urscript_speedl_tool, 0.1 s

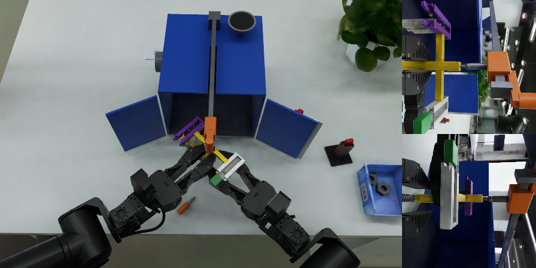R 22 768 324, -69 5 72, 72 -1 69, 36. L 10 734 333, 72 7 69, 70 1 -72, 14. Camera 871, -1 89 46, 100 1 0

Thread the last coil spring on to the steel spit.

speedl(in_tool([0.011, 0.000, 0.021, 0.00, 0.00, 0.00]), a=5) # right
rq_move(169) # right
speedl(in_tool([0.000, 0.000, 0.000, 0.00, 0.00, 0.00]), a=5) # left
rq_move(255) # left
